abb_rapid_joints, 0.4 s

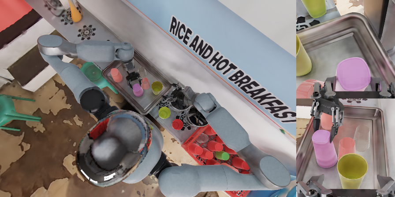R joints 31 50 -84 115 69 -23 -24, 336 72 214, -7 71 -71, 100 10 0, 91. L joints 160 0 -99 -121 -17 1 68, 236 248 118, -19 -42 -89, -91 41 0, 58. Camera 67 -34 1142, 16 16 -98, 69 -73 -1
T_ROB_R: MoveAbsJ [31.4,49.5,-84.0,115.2,68.9,-22.5,-24.3], vmax, fine, tool0;
T_ROB_R: g_MoveTo 91.0;
T_ROB_L: MoveAbsJ [159.6,0.4,-98.7,-120.6,-17.0,1.5,67.8], vmax, fine, tool0;
T_ROB_L: g_MoveTo 57.6;

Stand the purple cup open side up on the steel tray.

T_ROB_R: g_MoveTo 92.2;
T_ROB_L: MoveAbsJ [158.1,-0.6,-100.1,-121.5,-18.1,2.3,70.3], vmax, fine, tool0;
T_ROB_L: g_MoveTo 48.5;
